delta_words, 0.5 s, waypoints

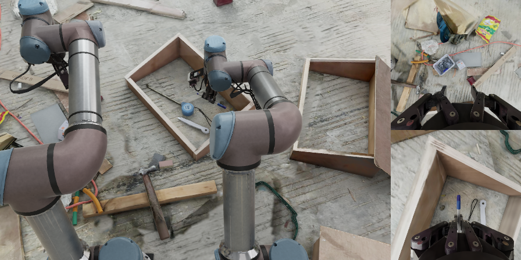R 69 1218 965, 0 100 0, -55 0 -84, 8. L -447 969 856, 0 100 0, -51 0 86, 69. Camera 1305, 0 83 56, 100 0 0

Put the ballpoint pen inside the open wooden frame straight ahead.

R down 30 near 4 tipaway 0 close 8 L right 0 tipaway 0 open 1
